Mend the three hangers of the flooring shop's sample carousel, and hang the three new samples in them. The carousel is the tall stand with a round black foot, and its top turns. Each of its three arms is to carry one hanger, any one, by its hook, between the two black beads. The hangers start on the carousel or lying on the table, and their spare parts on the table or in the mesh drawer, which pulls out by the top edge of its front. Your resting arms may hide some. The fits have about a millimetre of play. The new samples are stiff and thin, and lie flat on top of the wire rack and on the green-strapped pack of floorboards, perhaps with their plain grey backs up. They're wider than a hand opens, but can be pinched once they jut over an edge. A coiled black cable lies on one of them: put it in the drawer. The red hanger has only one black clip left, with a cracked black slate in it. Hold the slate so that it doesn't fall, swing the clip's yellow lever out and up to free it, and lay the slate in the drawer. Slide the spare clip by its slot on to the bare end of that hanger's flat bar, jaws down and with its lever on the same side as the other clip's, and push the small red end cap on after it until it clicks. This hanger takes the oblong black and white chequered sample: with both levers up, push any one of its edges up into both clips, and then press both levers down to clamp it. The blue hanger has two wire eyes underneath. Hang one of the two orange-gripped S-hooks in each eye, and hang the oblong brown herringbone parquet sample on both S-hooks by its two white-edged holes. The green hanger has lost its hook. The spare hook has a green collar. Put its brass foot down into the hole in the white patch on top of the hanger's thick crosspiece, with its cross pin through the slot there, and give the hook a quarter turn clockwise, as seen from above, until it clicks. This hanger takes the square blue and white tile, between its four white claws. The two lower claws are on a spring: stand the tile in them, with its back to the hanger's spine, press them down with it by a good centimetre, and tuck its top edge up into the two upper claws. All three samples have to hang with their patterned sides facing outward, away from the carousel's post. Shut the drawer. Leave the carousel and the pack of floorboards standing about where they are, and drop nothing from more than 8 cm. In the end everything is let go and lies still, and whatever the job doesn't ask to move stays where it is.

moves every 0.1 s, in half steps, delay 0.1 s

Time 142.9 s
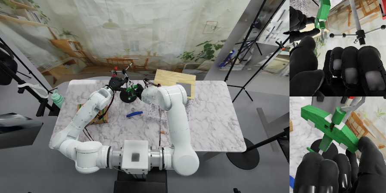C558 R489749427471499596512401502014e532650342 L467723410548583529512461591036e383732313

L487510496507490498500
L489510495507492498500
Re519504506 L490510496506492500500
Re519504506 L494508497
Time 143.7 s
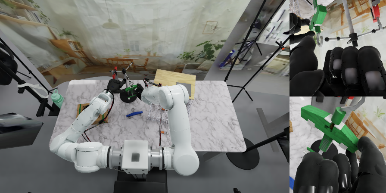C558 R489749427472499596512401502014e534651343 L464725410547581537505456590036e382733309

R499500507
R498500511499504499490
R489500523
R481500529
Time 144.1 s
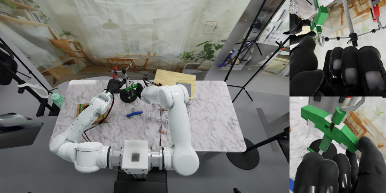C558 R488749430473499596511401503014e534652344 L464725410546581537505456590036e382733309

R485500522
R489500517e510514512
R489502517e513516512
R491500519
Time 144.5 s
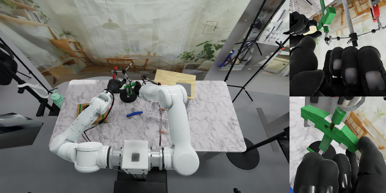C558 R486749434473500596511401503014e534655345 L464725410546581537505456590036e382733309

R491500516
R495506509
R494512503500496500490
R496516502
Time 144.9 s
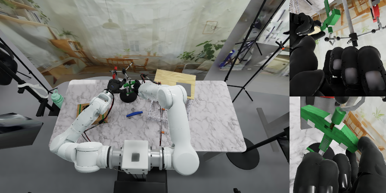C558 R484749437472499596512401502014e534657347 L464725410546581537505456590036e382733309

R500516503
R499510501e510510507
R499504499e511506505
hold
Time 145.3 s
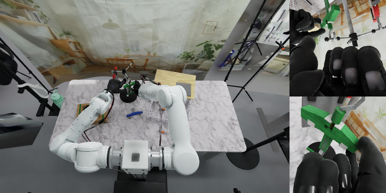C558 R484751437472499596511401503014e535659348 L464725410546581537505456590036e382733309

hold
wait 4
R500502500500500500514
R500502500500500500514
R500500500500500500511
